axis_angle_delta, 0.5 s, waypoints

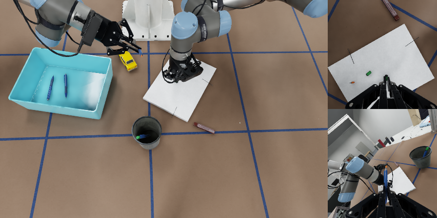R 361 -45 227, 21 85 -49, 55 -52 -66, 9. L 362 107 28, 0 0 -100, 45 -89 0, 8. Camera 847 -9 802, -41 7 -91, 6 100 5

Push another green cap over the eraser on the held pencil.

right position: 0.0 0.0 0.0; rotation: 0.93 -0.26 -0.24 0.1; gripper: 0.0
left position: 1.7 -1.7 6.8; rotation: -0.36 0.20 0.91 33.3; gripper: 0.0
